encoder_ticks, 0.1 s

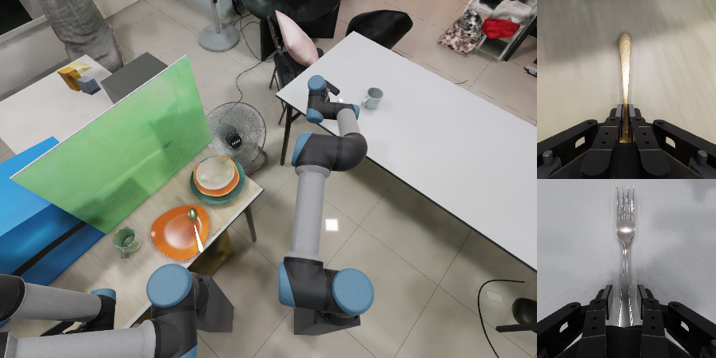R joints -187 -11 38 -137 -106 37, 941 -288 29, 29 -31 -91, -72 -69 0, 28. L joints -79 -40 142 -206 -117 61, -100 636 23, 40 31 -86, 61 -80 0, 5. Camera -143 -17 1229, 49 1 -87, 3 -100 1
-76,1928,2480,491,846,2473,28,1150,1593,3660,-296,718,2736,5

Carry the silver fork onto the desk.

-77,1932,2479,489,847,2471,22,1150,1600,3658,-301,718,2737,0
